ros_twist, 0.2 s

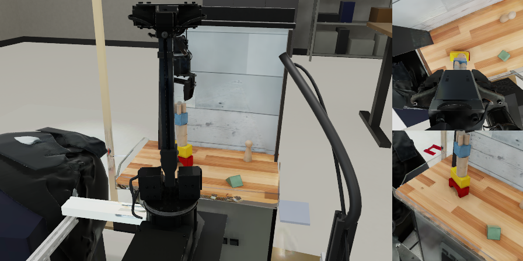R 312 58 200, 5 0 -100, -38 -93 -2, 51. Camera -488 -131 451, 90 16 -39, 18 -98 1

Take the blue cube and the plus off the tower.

twist: {linear: {x: -0.003, y: -0.001, z: -0.003}, angular: {x: 0.00, y: 0.02, z: 0.00}}
gripper: {position: 0.050}
